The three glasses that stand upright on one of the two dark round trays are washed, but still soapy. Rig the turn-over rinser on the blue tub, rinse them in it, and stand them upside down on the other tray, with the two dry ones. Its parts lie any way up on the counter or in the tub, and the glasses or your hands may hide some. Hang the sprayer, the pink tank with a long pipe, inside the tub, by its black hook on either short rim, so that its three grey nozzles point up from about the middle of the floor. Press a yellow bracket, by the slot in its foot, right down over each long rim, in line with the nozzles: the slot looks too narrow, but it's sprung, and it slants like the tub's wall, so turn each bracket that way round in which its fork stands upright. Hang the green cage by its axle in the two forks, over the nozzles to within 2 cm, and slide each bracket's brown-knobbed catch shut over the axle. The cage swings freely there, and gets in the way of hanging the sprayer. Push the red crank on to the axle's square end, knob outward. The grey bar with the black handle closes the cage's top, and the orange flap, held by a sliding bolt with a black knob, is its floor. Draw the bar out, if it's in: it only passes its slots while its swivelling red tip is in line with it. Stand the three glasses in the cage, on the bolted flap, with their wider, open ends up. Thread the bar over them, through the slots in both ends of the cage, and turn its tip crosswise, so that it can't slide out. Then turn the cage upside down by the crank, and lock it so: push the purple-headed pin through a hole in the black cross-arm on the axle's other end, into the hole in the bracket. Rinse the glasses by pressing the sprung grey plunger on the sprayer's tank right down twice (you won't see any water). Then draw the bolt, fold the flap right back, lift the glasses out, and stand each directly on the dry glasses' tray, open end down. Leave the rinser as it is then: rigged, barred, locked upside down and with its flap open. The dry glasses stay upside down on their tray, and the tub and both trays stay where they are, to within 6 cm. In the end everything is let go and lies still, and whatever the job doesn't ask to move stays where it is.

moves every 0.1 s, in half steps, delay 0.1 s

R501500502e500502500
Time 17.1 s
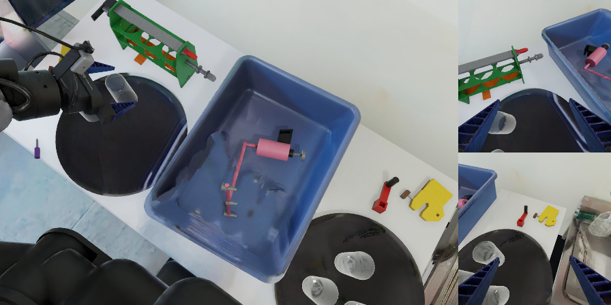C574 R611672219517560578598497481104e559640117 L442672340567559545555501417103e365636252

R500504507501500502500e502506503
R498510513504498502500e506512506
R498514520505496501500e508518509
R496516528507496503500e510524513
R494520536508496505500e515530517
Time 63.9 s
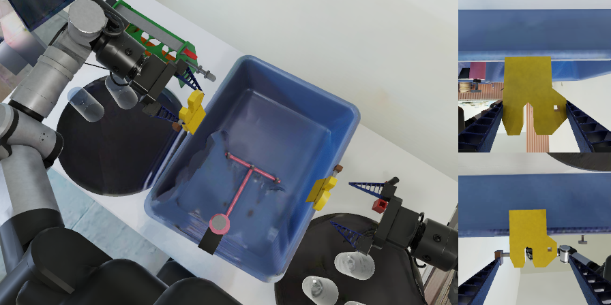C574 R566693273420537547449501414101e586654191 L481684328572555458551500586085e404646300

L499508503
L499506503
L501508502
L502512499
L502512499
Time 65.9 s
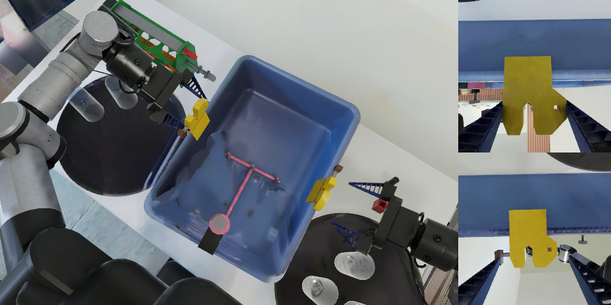C574 R566693273420537547449501414101e586654191 L483693327572555457551500586085e406648300

L499516498
L499518498
L499516498
L499518498
L499518498
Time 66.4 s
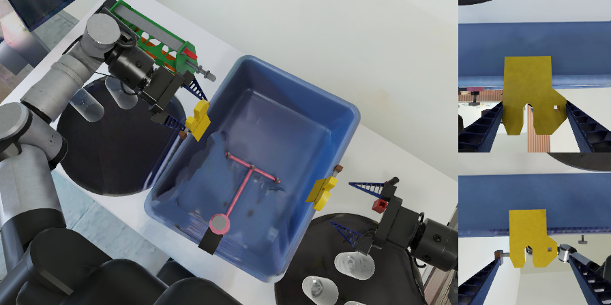C574 R566693273420537547449501414101e586654191 L483695327572555457551500586085e406649300

L499518498
L499518498
L499514498
L500500500500500500490
hold
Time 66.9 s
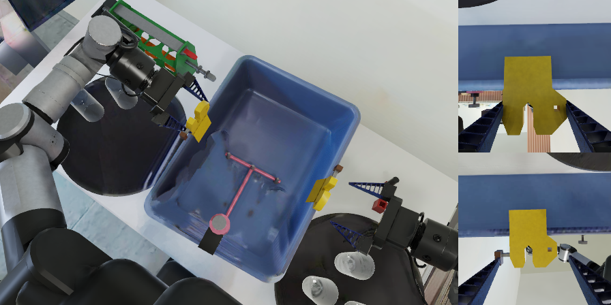C574 R566693273420537547449501414101e586654191 L483696327572555457551500586085e407650300

hold
hold
L500502500500500500518
L500502500500500500518
L500502500500500500514
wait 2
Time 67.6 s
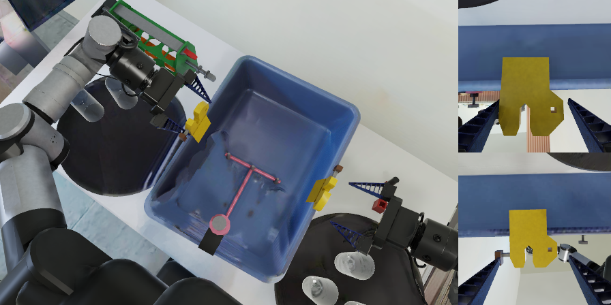C574 R566693273420537547449501414101e586654191 L483696327572555457551500586100e407649300

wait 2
L480486510
L461472521
L463468527
L471470525
L483458518
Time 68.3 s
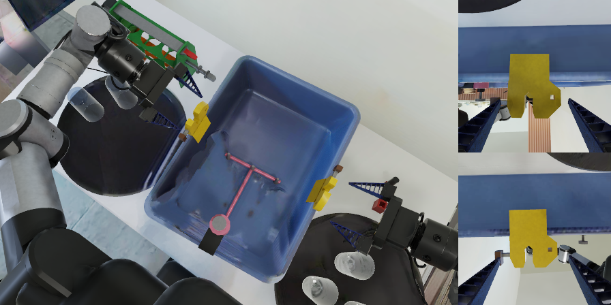C574 R566693273420537547449501414101e586654191 L476691330571554456552501585101e407646301

L491446512
L499436505
L500434504
L500458504
L500484504e496482500
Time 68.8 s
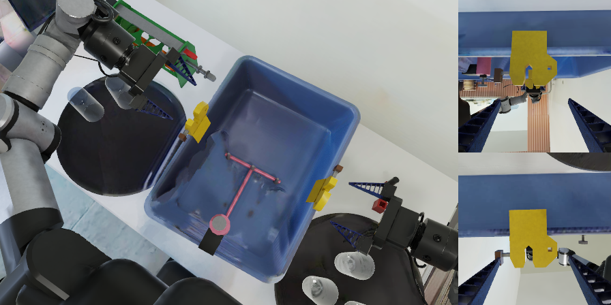C574 R566693273420537547449501414101e586654191 L475679331571555456552501586101e406641302

L501496502e496488500
L498502504
hold
L500498504
hold
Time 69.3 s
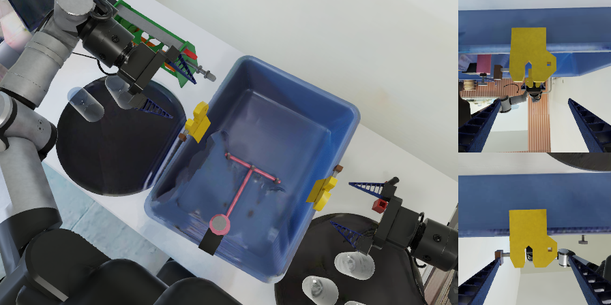C574 R566693273420537547449501414101e586654191 L475678332572555457552500586101e405639302

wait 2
L500504507503498501500e497498499
L499512522509494504500e495492499
L494524541520492506500e492486498
L489534558530490510500e489480497
L479542576537486515500e485476495
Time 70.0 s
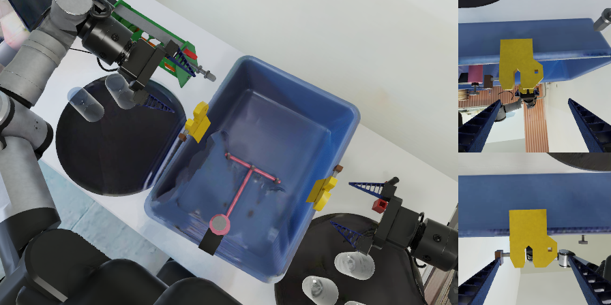C574 R566693273420537547449501414101e586654191 L474682341572563470546490588101e404636301

L465544589544484518500e481472493
L453542596546486519500e481470493
L439538600549488522500e484468493
L427530603551490525500e482468490
L418520597548492525500e482470490
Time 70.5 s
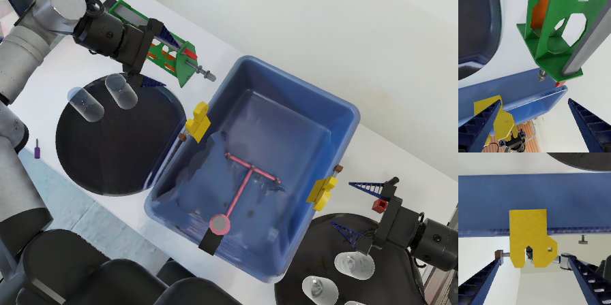C574 R566693273420537547449501414101e586654191 L463691365562578508539461583101e399629300

L418512588543492525500e483474487
L421504574540494523500e483476487
L434496557533498520500e487480489
L445498541522498517500e490486492
L470498523512500509500e495492496
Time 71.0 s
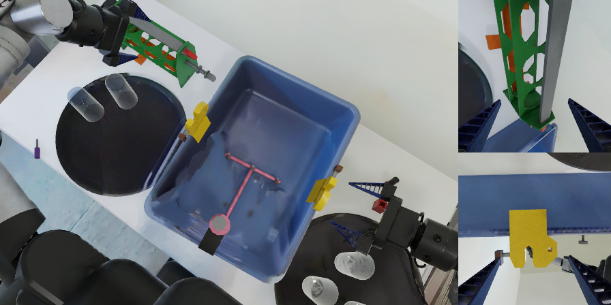C574 R566693273420537547449501414101e586654191 L443693386544580540545441568101e395623297

L488500507505500504500e498496497
hold
hold
hold
hold
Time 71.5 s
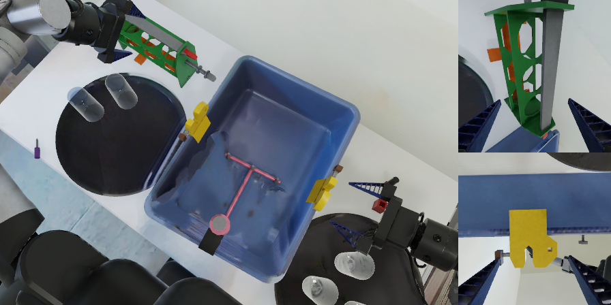C574 R566693273420537547449501414101e586654191 L440693388542580544546440565101e395623297

L510514508
L518528517502502499500
L521534520
L516526518
L514520515
L508512509
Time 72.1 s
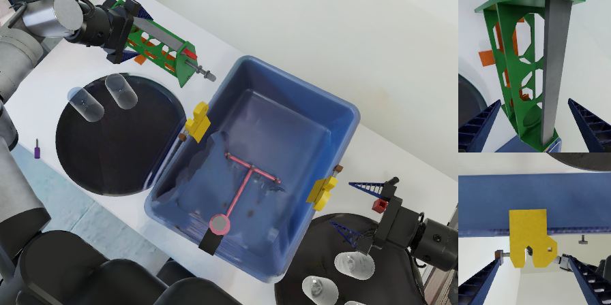C574 R566693273420537547449501414101e586654191 L444700392542579544546439565101e400628300

L507512507
L507512507
L508512505
L505510504
L507510503
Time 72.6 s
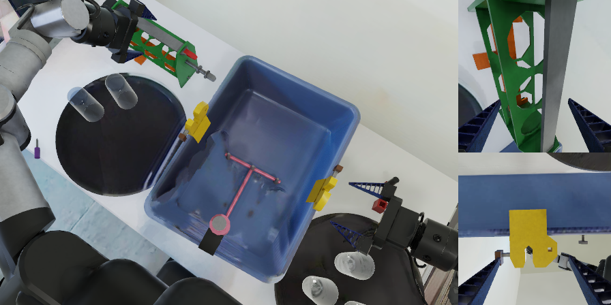C574 R566693273420537547449501414101e586654191 L445702393542579544546439565101e403631301

L507510503
L505510504
L505508504
L504504502498500501460
L502502499500500500460
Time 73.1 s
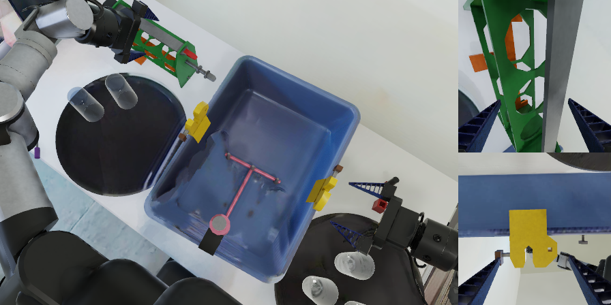C574 R566693273420537547449501414101e586654191 L446704395542579544546439565094e405633302

L502502499500500500460
L501502497498500501460
L501502497498500501460
L500502500500500500460
hold
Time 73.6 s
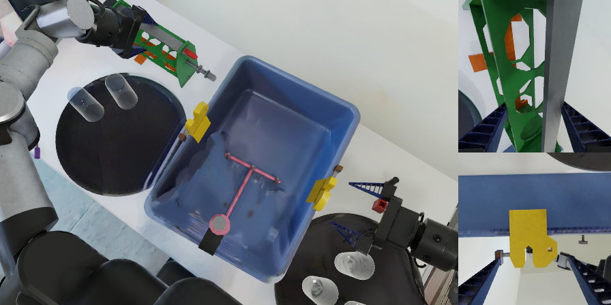C574 R566693273420537547449501414101e586654191 L447704395542579544546440565073e405633302

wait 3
L500478500
L500456500
L501452502
L505458504
L509452492
L512436486500500500490
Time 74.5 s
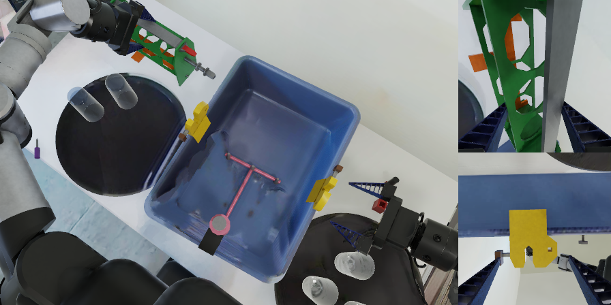C574 R566693273420537547449501414101e586654191 L446698393541580543547441566073e403628301

L517418478500498500490
L522410470498498501490
L524404467
L525404468500500500490
L521406469500498500490
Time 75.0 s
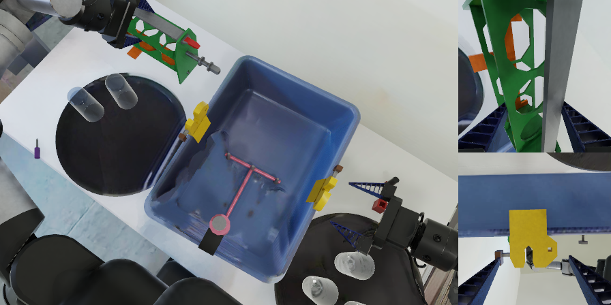C574 R566693273420537547449501414101e586654191 L450677384538583540547445569073e397616297

L523402469502498499490
L520416476502498499490
L519428481
L511456491
L507476500
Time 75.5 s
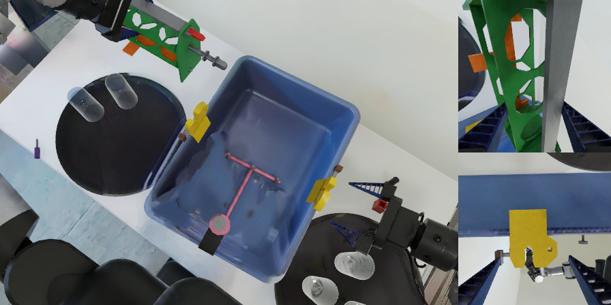C574 R566693273420537547449501414101e586654191 L454662378537584540546446571073e395611294

L502488503
L500486504
L500486504
L500488504
L502490503
L502492503
